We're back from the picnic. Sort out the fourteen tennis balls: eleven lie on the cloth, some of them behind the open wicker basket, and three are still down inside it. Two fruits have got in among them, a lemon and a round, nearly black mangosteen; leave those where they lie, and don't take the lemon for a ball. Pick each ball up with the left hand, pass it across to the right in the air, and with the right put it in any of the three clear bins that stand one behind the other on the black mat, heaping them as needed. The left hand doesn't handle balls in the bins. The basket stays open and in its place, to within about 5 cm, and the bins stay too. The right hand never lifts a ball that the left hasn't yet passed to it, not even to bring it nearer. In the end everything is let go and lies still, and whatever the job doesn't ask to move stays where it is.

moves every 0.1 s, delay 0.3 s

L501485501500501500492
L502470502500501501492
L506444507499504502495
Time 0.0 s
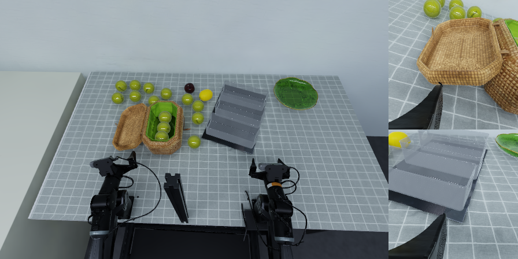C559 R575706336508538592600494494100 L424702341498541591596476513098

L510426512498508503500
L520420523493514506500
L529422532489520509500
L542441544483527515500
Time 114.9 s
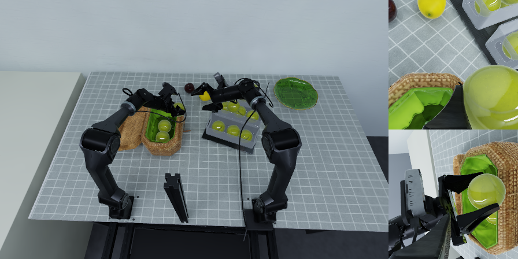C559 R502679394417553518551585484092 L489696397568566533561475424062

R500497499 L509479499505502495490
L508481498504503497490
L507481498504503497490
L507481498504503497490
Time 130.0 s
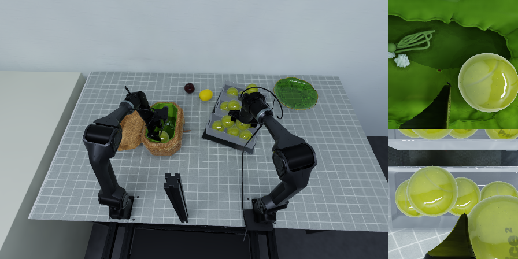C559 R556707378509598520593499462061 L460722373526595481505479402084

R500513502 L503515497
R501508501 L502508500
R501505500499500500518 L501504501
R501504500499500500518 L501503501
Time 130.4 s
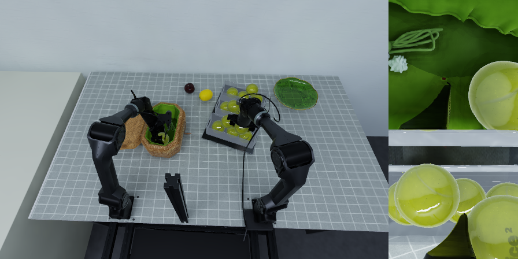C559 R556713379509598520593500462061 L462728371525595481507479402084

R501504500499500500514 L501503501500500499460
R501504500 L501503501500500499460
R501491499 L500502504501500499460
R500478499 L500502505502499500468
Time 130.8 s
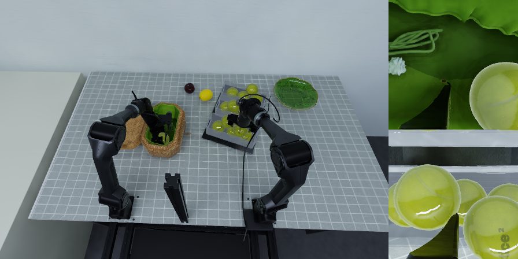C559 R556713379509597521593500462077 L462728370525595479506477403067

R481460504499498510500 L500502504501499500468
R462445508501495520500 L500501504501499500469
R438443513502492533514 L496488506
R424447515503490541514 L493475508
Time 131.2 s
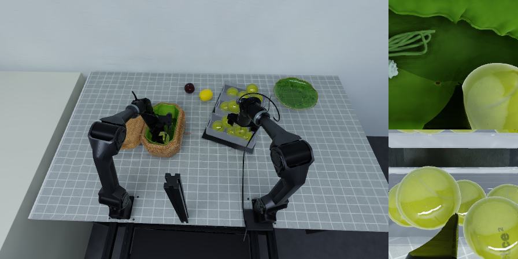C559 R555709380508598520593500462077 L462729370525595479505477403062

R419456516503488546508 L488449514507495497490
R419463516502488547500 L483426515512491494490
R421467518503488547500 L502413519512483485490
R423466520504489546500 L524409525509476475490
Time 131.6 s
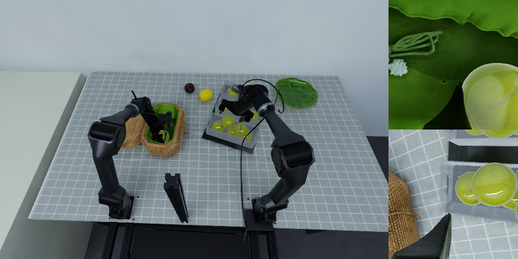C559 R533692385468592523588538471091 L461725374526595483507481402062

R436470518505492538500 L548422530504472467490
R448473515505494531500 L563434530501472462490
R468480509504496519500 L567449531503471462490
R482485505504497511500 L567458533507470464490
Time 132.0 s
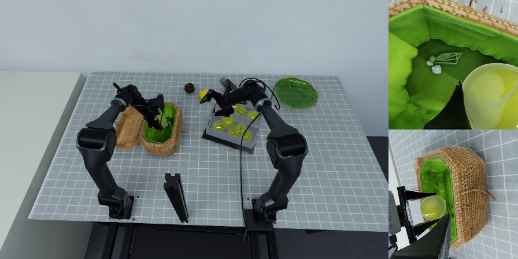C559 R509684391427565518562576480092 L466702384548588503527489404062

R491488502503498505500 L556472526507475470490
R494490501503499503500 L546479519507480476490
R495491500502499502500 L527482509505489485490
R495492500502499502500 L515483502504496492490
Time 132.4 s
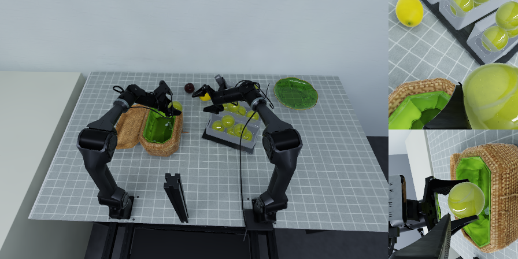C559 R503681394418554518551584483092 L488692396572562529554475419062

R496493500 L507484496502501496490
R497495500 L505486494501502497490
R499497499 L505486494501503497490
L505487494501503498490
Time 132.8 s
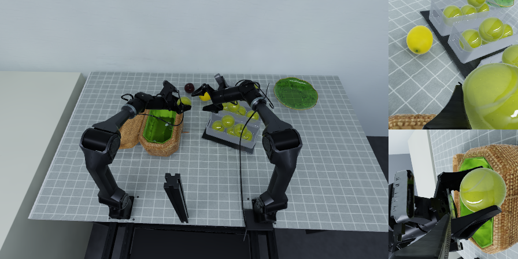C559 R502680394417552519550585485092 L492692399574556538559474424062

L504488494501503498490
L504489494501502498490
L503491496
L502494498
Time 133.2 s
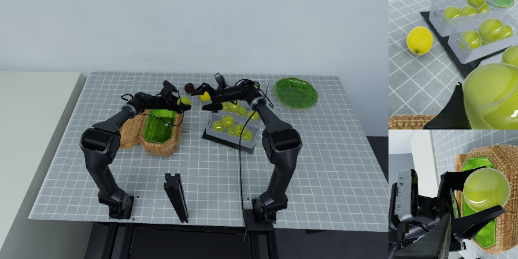C559 R502679394417552519550585485092 L493690398575555537558474423062

L501498499
hold
hold
hold
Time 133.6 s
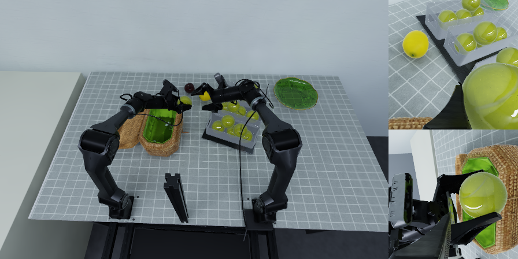C559 R502679394417552519550585485092 L493689398575554537557474422062

R489506503
R478512506
R464520509
R456526512
R461524511
R470519509
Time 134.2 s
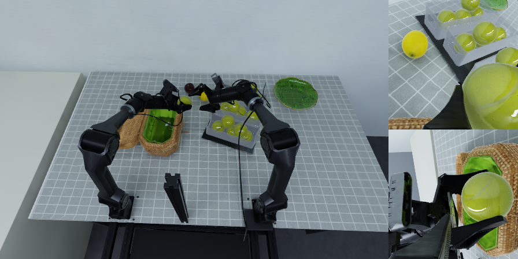C559 R496682395416552518550585486092 L493689397576554537557474422062

R484510507
R494504506
R499502505499502501460
R500501504499501501460
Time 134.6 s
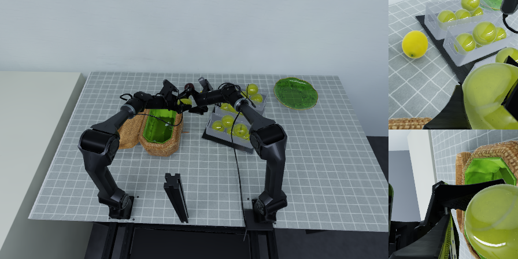C559 R485689397417552518551585487092 L493689397576554537557474422062

R500502503499501500460
R500502503499501500468
R500502502499501500468
R500502502499501500469
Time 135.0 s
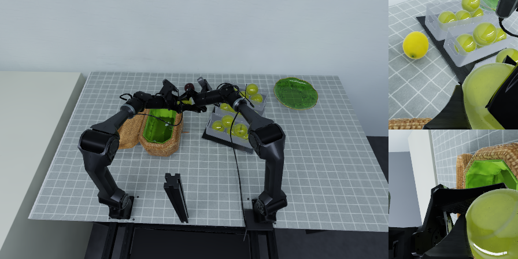C559 R485689398416552518550585487062 L493688398575554537557474422062

R500502502 L501501499500501500531
R500501502 L501501499500501500531
L501501499500500500525
L500501500500500500506
